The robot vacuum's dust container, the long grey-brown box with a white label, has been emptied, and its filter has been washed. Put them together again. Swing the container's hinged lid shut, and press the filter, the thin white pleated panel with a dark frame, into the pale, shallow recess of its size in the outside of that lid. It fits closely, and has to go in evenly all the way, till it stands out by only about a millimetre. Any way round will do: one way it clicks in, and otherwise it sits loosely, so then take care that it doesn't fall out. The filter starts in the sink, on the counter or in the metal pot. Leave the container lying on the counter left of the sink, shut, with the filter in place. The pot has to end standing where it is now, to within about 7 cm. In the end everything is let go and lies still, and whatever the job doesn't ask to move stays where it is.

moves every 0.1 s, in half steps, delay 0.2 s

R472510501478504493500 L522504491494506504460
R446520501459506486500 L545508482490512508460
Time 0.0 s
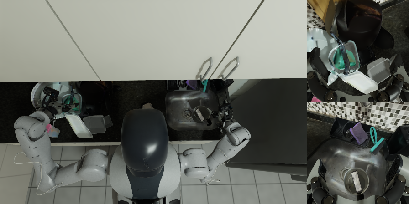C572 R600756331460524588591499542121e579780226 L380724329528557577593503463121e365738223

R414522500443504477500e595444481 L573510472483518511472
R400528501431506475500e642410509 L588514464479522513491
R392532497425502470500 L596516463477526515500
R394528497425502468500 L596518463477526515500e479438515
R394522499437496469500e654206634 L598524467475526517500
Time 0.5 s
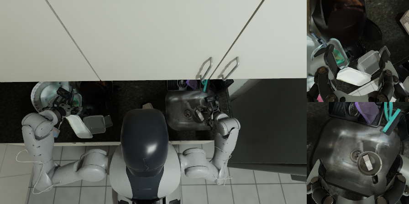C572 R582763332472568568595507531121e596768228 L396727322533570564587504450081e363732225

R400526495443496469500e570288672 L598530471473528519500
R402534491452496468500e507348683 L597538481473530519500
R366534490453494472500e468366707 L595546489473528517500
R338534488452488468500e435354733 L592554498482506499500
R315536485452482462500e398342755 L590560508493484482500
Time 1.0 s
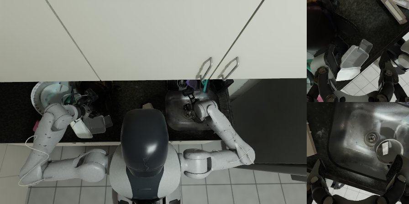C572 R557768332478590537593509535121e618736254 L421734315535586538572502430081e358715235

R304536487452476452500e357332765 L579568516495478478500
R302538486455472446500e317328759 L575572522495480478500
R314546491463480442500e293346730 L569576529495480480500
R332550498475490447500e281380682 L564580533493480480500
R358554501488504463500e310440613 L559576531493482482500
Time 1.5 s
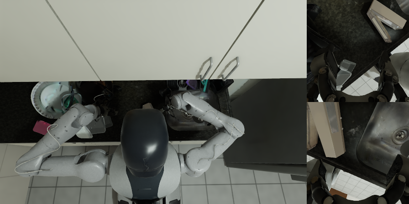C572 R522775329478597506589518542121e603727286 L443748321544581539580485442081e358708243

R380554496495514486500 L551572528493484484500
R416546490496514496500 L539556522495488488500
R439536487496510498500e419424514 L527544515494490492500e512478543
R476514509504508496500e452440506 L514524507498496496500e509484522
R497502514506502496500 L502508502
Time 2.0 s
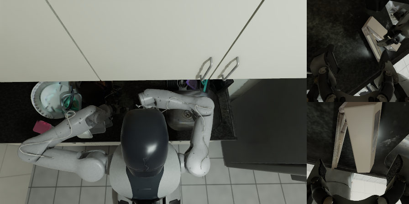C572 R491788326496600493594506534121e567713311 L456763330550575544584470455081e360702256

R502500504
hold
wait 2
R500524504
R498548506500498498500
R498560500
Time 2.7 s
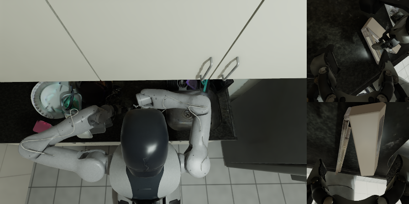C572 R489790328498600495595504532121e562707311 L457765330550575544585470456081e361700258

R498558498
R500548496
R500542496e490508502
R498524496e490498502
R502506500
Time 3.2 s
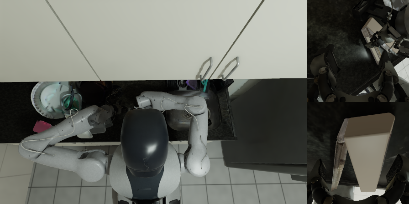C572 R489802328498600495595503533121e559714312 L457765331550575544585470456081e361700258

hold
hold
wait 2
R500500500500500500460
R500500500500500500460
R500500500500500500460
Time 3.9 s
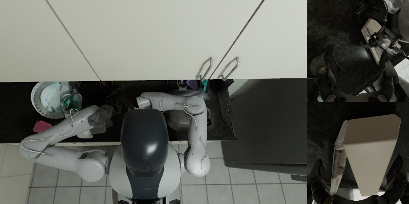C572 R489804328499600495594503533115e558714312 L457765331550575544585470456081e361700258

R500504498498500500460
R502504496498500500460
R502506492498498500460
R502506492498498500460
R502506492498500500460
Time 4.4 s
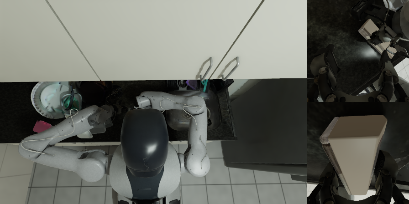C572 R488803329499600495595503532071e558713312 L457765331550575544585470456081e361700258

R502506494
R502506494
R502506492
R502506492
R502506494
R502506494
R502506492
R502506492
R498480504499508516490
R493454516501516530490
R491448530504528546460
R486456535503534558460
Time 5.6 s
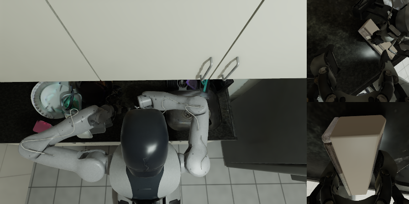C572 R488800330491600496595510529063e564715311 L457765331550575544585470456081e361700259

R490470538501538566460e617574446 L518508505
R492478542501542570460e607582431 L536516510
R496486540501544570490 L544524510
R494488538501542570490 L546524510
R496490536501542570490 L546526510
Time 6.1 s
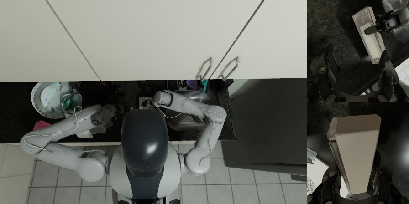C572 R483790340439578511579561502058e589730299 L462767332550574545585470456081e364698265

R496490538501540568490 L544526510
R499498528497532554490 L538532508
R499502522498524540490 L534536506
R499502512499512520490 L528542503
R500504502498504504490e497518488 L522544501
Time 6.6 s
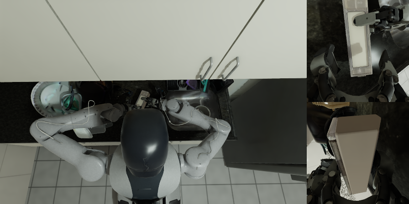C572 R481787350413533538529595486058e598747284 L473774335550574545585470456081e371697279

R498496500e498510492 L518542499
R498494498 L514540499
R498494498 L508526498
R498494498 L502512496
R498492500 L502504498
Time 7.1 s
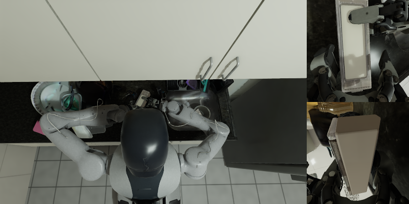C572 R482788351414529541524596484057e598751282 L477783336550574545585470456081e376700286

R498494500 L502502498
hold
hold
hold
hold
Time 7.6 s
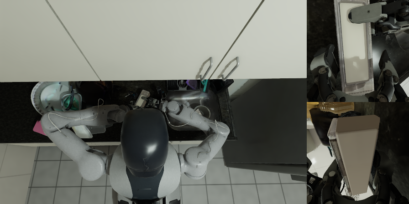C572 R481787351413528541524596484057e598751282 L478784336550575544585470456081e378700288

L494502502505494522460
L488504503512490545460
L504494500509498526460
R500500500500500500460 L508496498504502506460
R498500498500500500460 L504498498500502500460
R498500498500500500460 L504498498
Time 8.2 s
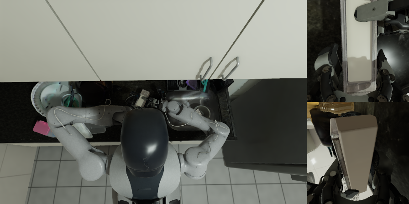C572 R482787351414529541524596484054e598751282 L476785337532580550591489460069e384698293

L504498498
L504498498
L504498498
L504498498
L504498498
L504498498
R500500498500500500532 L504498498
R502502498500500500532 L504498498
R529492485500500500526
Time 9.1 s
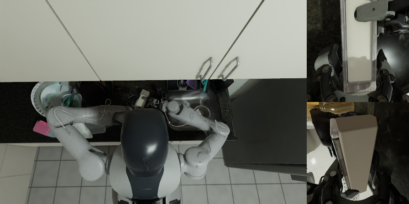C572 R482787351414528541524596484056e599750281 L476785337532580550591489460069e384697293

R555484477500500500508 Le510482502
R583482472500500496500 Le512478503
R596484471500498492500
R621496476513486471500 L490506508510506510490
R643504481526474449500 L479514515517512521490
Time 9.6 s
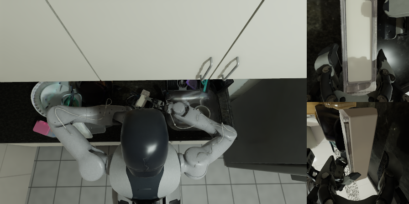C572 R492782345413528540524596485084e607745275 L476785337532580550590489459069e386695294

R655506491531472443500e547436436 L473518515519514527490
R655506491531472443500e535448436 L469518517521516529490e547456518
R655512491531474445500 L469518519521516529490e553454519
R653514489531472445500 L467518520521516529490
R653520491526474449500 L467518520521516529490
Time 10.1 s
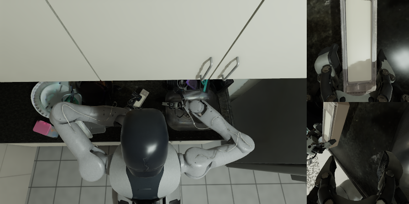C572 R526783339422557527562576519084e618730260 L471789340523577559585514449069e392690297

R651524493522478455500 L465518520521516529490
R652534493520484459500 L469518519519514527490
R651538491518484463500 L473520517517510523490e555488519
R649546487516484465500 L483526511509506512490e543498516
R649548487518486465500 L486532505502502506490
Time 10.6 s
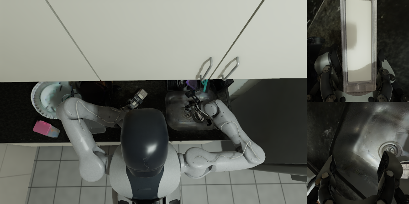C572 R562788336444578527577537552084e622720248 L464794344514570570570543443069e403686301

R631558488516486469500 L488524503
R613568487511488473500 L492516504
R573564490507494480500 L494506506
R540556492503498488500 L492502506e522484501
R516532495 L492498506e522482501
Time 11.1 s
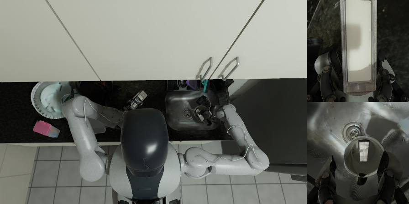C572 R592801334463587533574506567084e623717241 L463800345513569571567546442069e408689304

R508514496 L492496508
R506504498 L492496508
R504504498 L492498506
R504504498 L494498504
R504504498 L498498502
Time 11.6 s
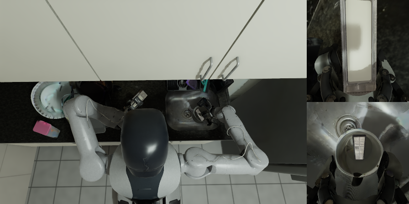C572 R595807333466588533573503568084e623717242 L463800345513569571567546442069e410688305

R504502498
R504502500
hold
hold
hold
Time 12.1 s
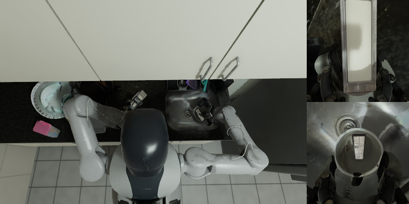C572 R595807333466588533574503568084e623717242 L462800345513569572567547443069e411687304

hold
R498524502500500500463 L500502500498500498490
R498550502500500500463 L500502500496500494490
R496570500498500502476 L498502504494498492490
R494576502498500502494 L498502502494500492490e500488496
R494574502 L498502502496500494490e506486496
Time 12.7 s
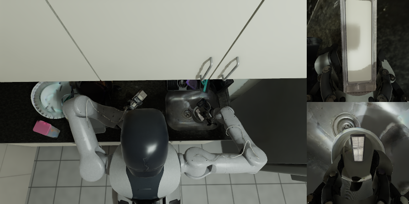C572 R596813334466588534574502567051e622719244 L463800345515570570569544442069e410687304

R494570502 L498502502496500496490
R496550500
R496532498
R498522500
R498522500 Le516488501
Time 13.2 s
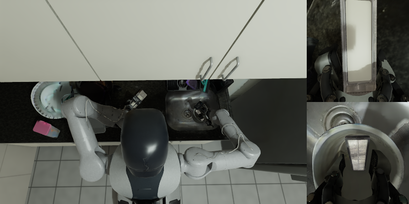C572 R595829335465588533574503567048e621726251 L463800345518571568570539440069e410685303

R498514500 Le516488501
R500504500
hold
hold
hold
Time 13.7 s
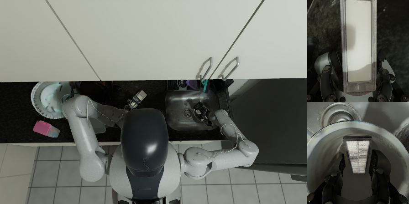C572 R595832335466588533574503567048e621728252 L462800345518572568570539440069e411684303

hold
hold
hold
hold
hold
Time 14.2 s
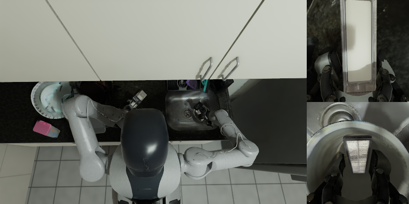C572 R595832334465588533574504567048e621728252 L462800345518571568571539440069e412684303

R500500502500500500460 L500502500500500500519
R502500504500500500460 L500502500500500500519
R502500502500498500461 L498502498500500500515
R500500502500500500461 L498504498
R498482502506500504461 L501484486
R496466502512500511490 L503464476
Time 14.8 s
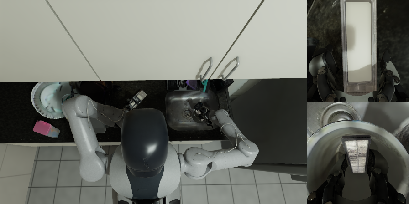C572 R595832335465588533573504568039e621728252 L462800346518571568571539441085e412683303

R500456500513500511490 L505450472e505450476
R502452496510500508490 L503448472e507444472
R500428496504500504490 L488444465484506495500
R502404500 L474442459466508490500
R504388506 L456428468460508490500
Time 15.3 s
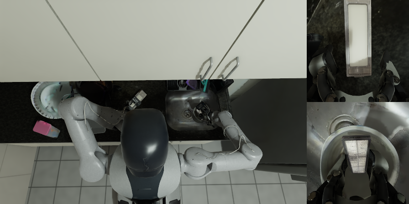C572 R594822335459582539573504568039e622723247 L463792338520574565570535438085e411674297

R504386504 L452428466456510490500
R490390506502504500490 L453438482468506492500
R476394507500506502490 L462450490476504493500
R427422510492516510490 L480474497488502495500e471498471
R389448515483530513490 L492490508e484504491
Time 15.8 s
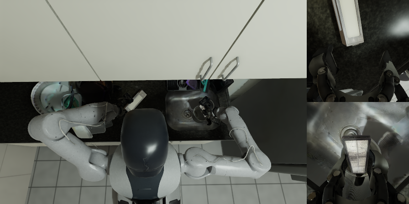C572 R592796335459582540574505567039e623715239 L454777326531590530565503424085e400657275

R359466511477528517490
R355468513479526519490
R355470513481528519490
R353470513481526517490
R351470511479526517490
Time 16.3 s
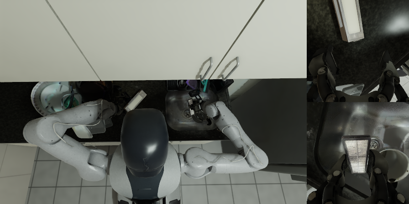C572 R565785339460584537588525539039e622719246 L452775326533590528566500424085e397656272

R351470513479526519490e459586602
R349474511479526519490e443594603
R346484507479528523490
R349492507477528521490
R355496511477530521490
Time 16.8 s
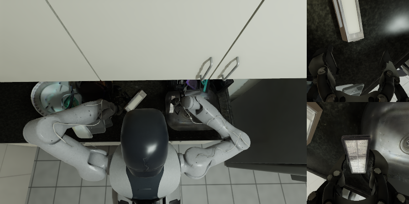C572 R531779342458585533590543504039e614734269 L452775326533590528565500424085e396656272

R371508522473542515490e436382619
R363518525467552512490e408424620
R355532523463558512490e386470615
R347540519461558512490e371502606
R359550509466546508490e378512588
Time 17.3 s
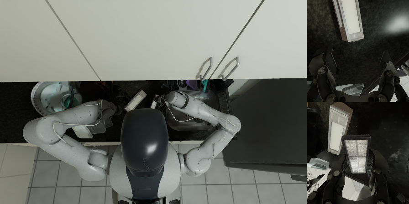C572 R502778345448580529578559478039e601728290 L452775326533590528565500424085e396656272

R378556502474532505490e391514569
R416546498486514501490e422506542
R448536497494504502490
R478520501
R492510498
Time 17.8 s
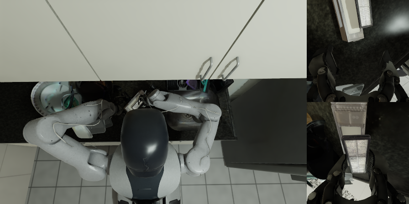C572 R476787348450582527563556447039e581729304 L452775326533590528565500424085e396656272

hold
hold
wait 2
R488504509500502500490
R473506521502506502490
R479506515
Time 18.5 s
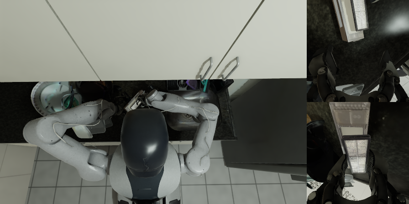C572 R474789348450582527563556446039e578730306 L452775326533590528565500424085e396656272

R490508504e488474509
R496508504e492466510
R502504506
hold
hold
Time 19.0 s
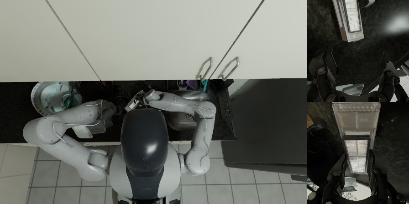C572 R471791350450581529561557445039e574727308 L452775326533590528565500424085e396656272

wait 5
R498502496498500496490
R496504492494500494490
R496504492494500494490
R500502498494500494490e484470509
R500502498494500494490e482462509
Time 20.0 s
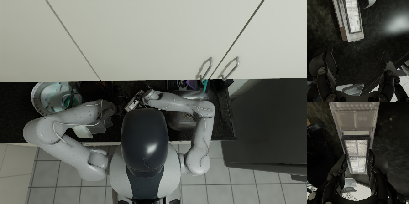C572 R470792350452584527563554444039e572726308 L452775326533590528565500424085e396656272

R502500500496500492490
R500502500
R498504502
R498504502e492478504
R498504500e490474504
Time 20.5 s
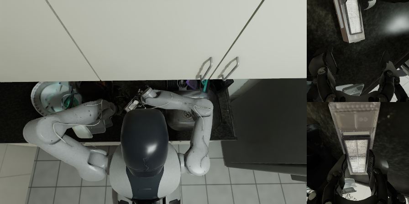C572 R470792349456587524565549442039e569721310 L452775326533590528565500424085e396656272

hold
hold
hold
hold
hold
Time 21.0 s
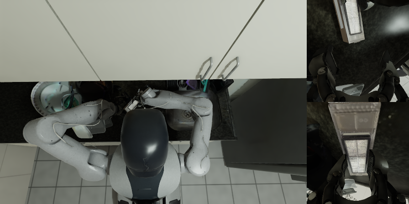C572 R469792349456587524565549442039e568718310 L452775326533590528565500424085e396656272

R500502500498500500514
R500500498498500500510
R502494498500500500507
R504488494
R498486492504502496500e492468502
R490486490510504490500e476464505
R483488487513504487500
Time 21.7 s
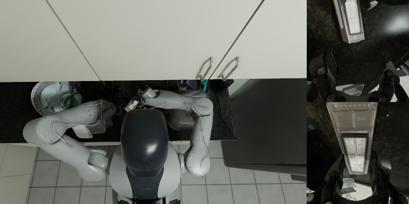C572 R470792348457587524565548441048e568717310 L452775326533590528565500424085e396656272

R479492483510504490500
R485496489506500496500
R492498494
hold
hold
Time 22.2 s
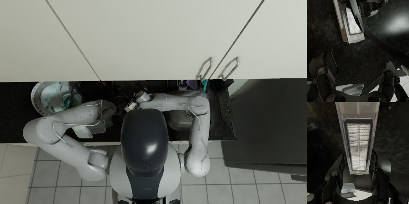C572 R467790346464588532566548443048e562713311 L452775326533590528565500424085e396656272

R496502500500498500466
R494506500500498502466
R496510500500498500478
R500514498498500500495
R500512498
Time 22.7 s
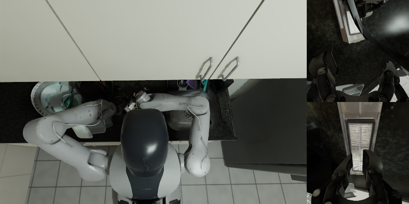C572 R467791346463587532567549444017e562713312 L452775326533590528565500424085e396656272

R500514498
R500514498
R502516498
R502518498
R504522496
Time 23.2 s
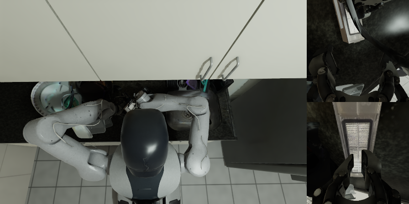C572 R466792346463587532566549444014e562714312 L452775326533590528565500424085e396656272

R500500500500500500500
R500500500
hold
hold
hold
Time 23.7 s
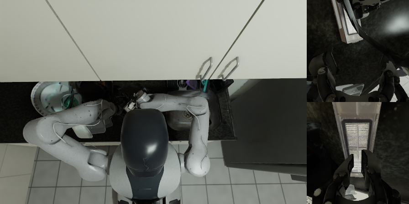C572 R466792347462587533566550444014e562714312 L452775326533590528565500424085e396656272

hold
R506480494500500500536
R510456490500500500536
R512430493502500502524
R512416495502500502506
R510430496
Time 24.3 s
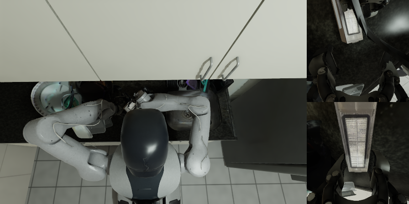C572 R467788345463587532566549443046e563712311 L452775326533590528565500424085e396656272

R508444498
R506470498
R500486502
hold
hold
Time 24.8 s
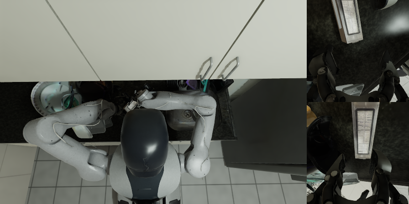C572 R469775344462587532566550444049e567705310 L452775326533590528565500424085e396656272

hold
hold
hold
hold
hold
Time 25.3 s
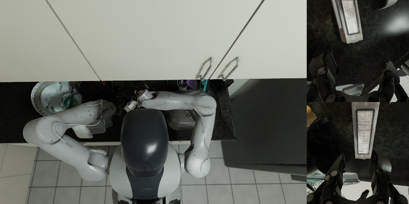C572 R469775344462587532566550444049e567705310 L452775326533590528565500424085e396656272

hold
hold
hold
hold
hold
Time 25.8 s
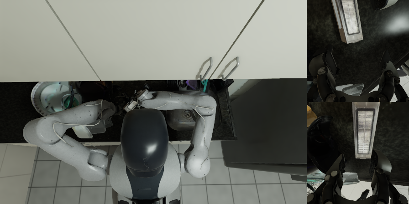C572 R469775344462587532566550444049e567705310 L452775326533590528565500424085e396656272

hold
hold
hold
hold
hold
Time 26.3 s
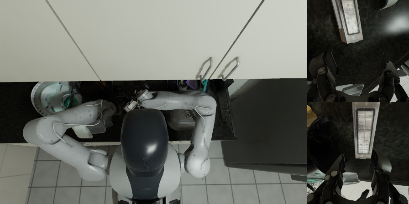C572 R469775344462587532566550444049e567705310 L452775326533590528565500424085e396656272

done
